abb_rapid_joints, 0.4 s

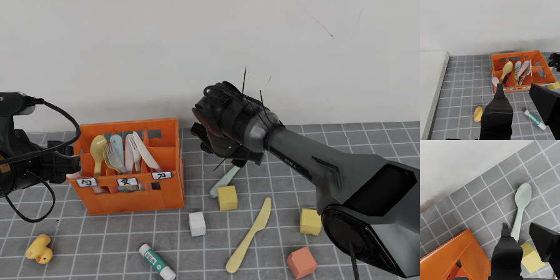R joints 40 150 -135 -17 67 75, 474 10 58, 33 -6 -94, -49 -86 -11, 40. L joints -6 73 -39 12 14 -16, 345 273 233, 73 -5 -68, -7 -100 0, 45. Camera 26 31 621, 66 2 -75, 0 -100 -3
T_ROB_R: MoveAbsJ [39.8,150.0,-134.7,-17.1,66.9,75.2], vmax, fine, tool0;
T_ROB_R: g_MoveTo 39.7;
T_ROB_L: MoveAbsJ [-6.1,72.9,-39.1,12.4,14.1,-16.0], vmax, fine, tool0;
T_ROB_L: g_MoveTo 45.0;

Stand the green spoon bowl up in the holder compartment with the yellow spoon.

T_ROB_R: MoveAbsJ [40.0,149.9,-134.2,-18.1,67.0,76.5], vmax, fine, tool0;
T_ROB_R: g_MoveTo 39.5;
T_ROB_L: MoveAbsJ [-6.1,72.9,-39.1,12.4,14.0,-16.3], vmax, fine, tool0;
T_ROB_L: g_MoveTo 44.5;
